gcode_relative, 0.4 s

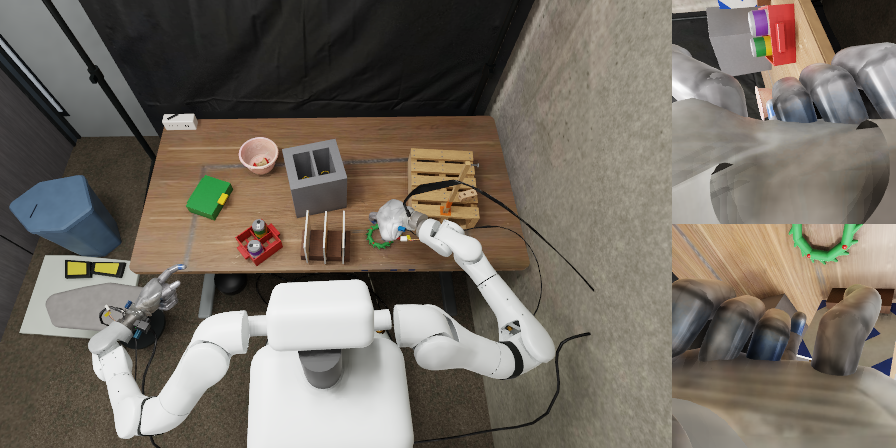R 411 -196 154, 9 8 -99, -92 -37 -12, 49, tips -52 -140 220, -55 -210 221, -19 -163 137, 2 -167 131, 22 -172 125. L 272 461 130, 23 -97 7, 75 13 -65, 91, tips -54 115 214, -58 225 215, -11 152 136, 10 155 132, 31 158 127. Camera -188 -30 1350, 46 -1 -89, -4 -100 -1

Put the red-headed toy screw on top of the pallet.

T1 G91 G1 X1.1 Y-44.3 Z-19.5 A1.3 B0.8 C-6.3 S48.4
T2 G91 G1 X0.0 Y0.0 Z0.0 A0.0 B0.0 C0.0 S91.8
